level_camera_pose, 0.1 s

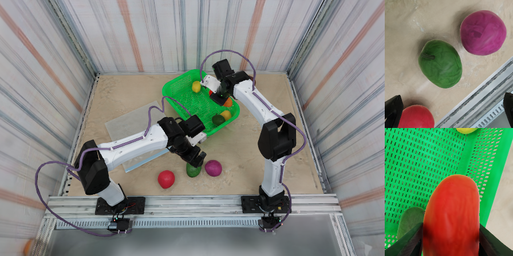R 115 788 613, -12 89 43, 56 -30 77, 45. L -6 817 325, 27 96 -3, 77 -23 -60, 94. Camera 956, 0 87 49, 100 0 0
R529697403488589543556470577045 L499704331527596497577477440094

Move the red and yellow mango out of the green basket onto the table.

R536691395493587549566467568040 L498696333530595500575476438096
